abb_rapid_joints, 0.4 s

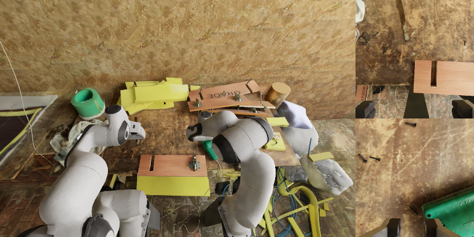R joints 48 19 -27 -139 22 155 44, 464 -153 102, 0 2 -100, 4 -100 -2, 24. L joints 1 -39 -1 -158 0 119 45, 332 308 328, 2 1 -100, 0 -100 -1, 78. Camera -117 35 1091, 62 -2 -79, -4 -100 -1
T_ROB_R: MoveAbsJ [47.5,18.6,-26.9,-139.1,22.3,154.8,44.5], vmax, fine, tool0;
T_ROB_R: g_MoveTo 23.8;
T_ROB_L: MoveAbsJ [1.1,-39.3,-0.9,-157.6,0.2,119.3,45.3], vmax, fine, tool0;
T_ROB_L: g_MoveTo 78.0;

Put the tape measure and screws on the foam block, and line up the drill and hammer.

T_ROB_R: MoveAbsJ [51.5,21.7,-25.1,-135.9,21.3,154.1,51.0], vmax, fine, tool0;
T_ROB_R: g_MoveTo 23.6;
